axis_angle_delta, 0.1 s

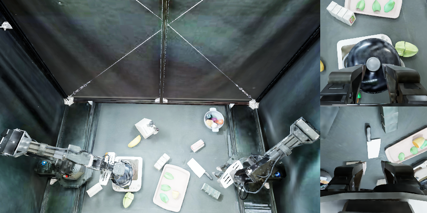R -22 -280 139, 21 43 -88, -67 72 19, 30. L -39 204 127, -8 -48 -87, -99 17 0, 29. Camera -228 13 1254, 45 -1 -89, 2 -100 1

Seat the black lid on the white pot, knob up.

right position: 0.0 0.0 0.0; gripper: 3.0
left position: 0.0 0.2 -1.4; rotation: 1.00 -0.09 0.01 1.2; gripper: 1.9
